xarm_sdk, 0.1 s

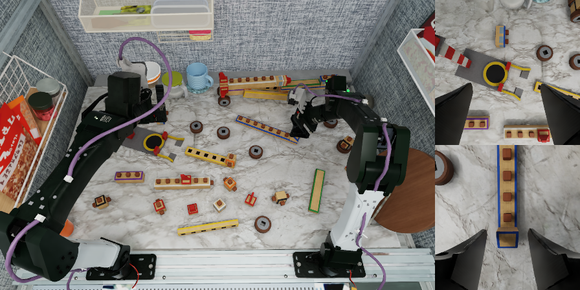R 450 -262 75, 32 64 -70, 90 -44 0, 54. L 391 221 261, 84 1 -54, 0 -100 0, 85. Camera -117 3 859, 54 1 -84, -1 -100 -2
right.set_servo_cartesian([449.7, -262.0, 75.2, 179.9, -45.2, 63.8])
right.set_gripper_position(537)
left.set_servo_cartesian([390.8, 220.9, 261.0, -179.7, -57.5, 0.0])
left.set_gripper_position(850)

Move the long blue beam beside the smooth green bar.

right.set_servo_cartesian([451.3, -257.2, 55.1, 180.0, -45.2, 63.7])
right.set_gripper_position(533)
left.set_servo_cartesian([390.7, 220.9, 260.9, -179.8, -57.5, 0.1])
